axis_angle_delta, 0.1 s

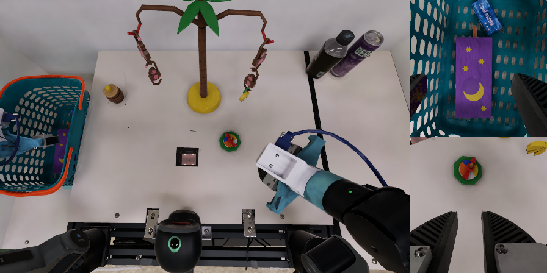R 213 -174 141, 44 24 -87, 82 -51 27, 26. L 289 515 11, 40 5 -92, 9 -100 -2, 93. Camera 140 -27 583, 28 1 -96, 1 -100 -1

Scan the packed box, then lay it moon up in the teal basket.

right gripper: 2.6
left position: -0.3 0.0 7.0; rotation: -0.48 -0.72 0.50 1.1; gripper: 9.4
